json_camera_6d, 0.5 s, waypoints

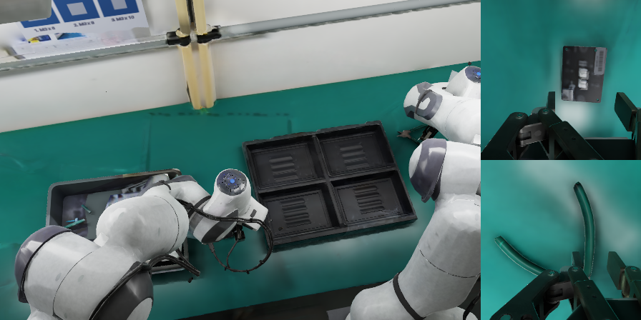R 599 -70 1376, 0 42 91, -63 70 -33, 32. L -17 193 1253, 1 43 90, -25 -87 42, 64. Camera 1260, 0 -43 -90
{"right": {"position": [0.599, -0.070, 1.376], "rotation": [0.778, 0.571, -0.263, -0.628, 0.705, -0.330], "gripper": 0.032}, "left": {"position": [-0.017, 0.193, 1.253], "rotation": [-0.967, 0.232, -0.104, -0.254, -0.873, 0.416], "gripper": 0.064}}

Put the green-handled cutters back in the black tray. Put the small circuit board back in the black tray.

{"right": {"position": [0.600, -0.057, 1.404], "rotation": [0.721, 0.626, -0.297, -0.693, 0.652, -0.308], "gripper": 0.032}, "left": {"position": [-0.020, 0.207, 1.277], "rotation": [-0.967, 0.233, -0.104, -0.255, -0.874, 0.413], "gripper": 0.064}}
